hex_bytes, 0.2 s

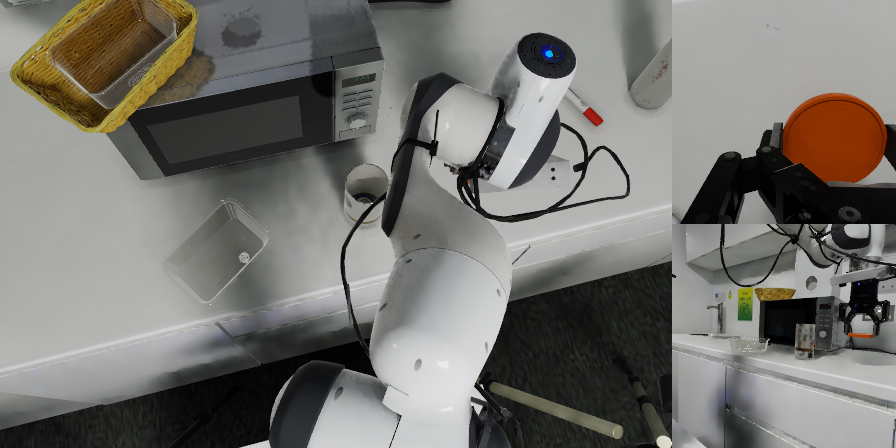R 237 948 423, -2 100 3, -100 -2 -8, 76. Camera 1050, 0 95 32, 100 0 0

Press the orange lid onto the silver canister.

81D8C963781280D7FE4FF
